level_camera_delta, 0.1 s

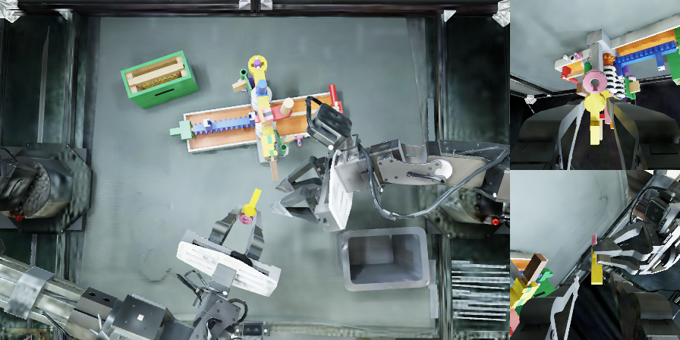R 37 485 -8, -83 53 -18, -30 -70 -64, 36. L -14 522 -37, 26 71 66, -92 -2 38, 22. Camera 717, 0 100 7, 100 0 0

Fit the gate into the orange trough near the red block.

R499488499501500503499 L502492496499501497478
